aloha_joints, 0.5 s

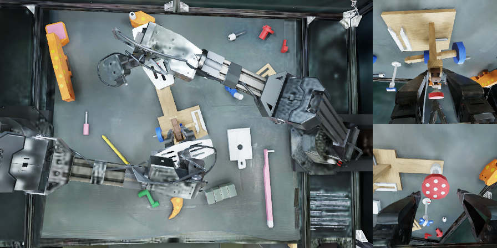R joints -21 45 -55 0 98 -43, 200 47 153, 2 1 -100, 92 39 2, 63. L joints -9 35 -23 27 90 60, 28 -8 114, 49 13 -86, -30 95 -2, 22. Camera 10 10 846, 5 -6 -100, 1 -100 6
[-0.156, 0.605, -0.397, 0.463, 1.576, 1.039, 0.35, -0.371, 0.784, -0.959, -0.009, 1.713, -0.754, 0.99]

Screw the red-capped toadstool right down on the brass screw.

[-0.149, 0.624, -0.411, 0.451, 1.588, 1.045, 0.00, -0.365, 0.763, -0.877, -0.009, 1.656, -0.694, 1.00]
